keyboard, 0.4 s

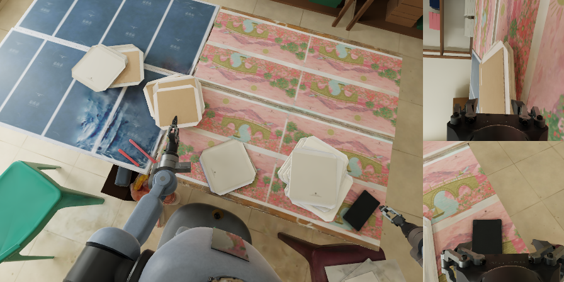R 687 868 -35, 30 91 30, 71 0 -70, 102. L -147 931 368, 6 29 96, -2 96 -29, 60. Camera 994, 1 96 29, 100 -1 0

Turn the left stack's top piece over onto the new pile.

L> d1 r2 s1 i7 l1 x60
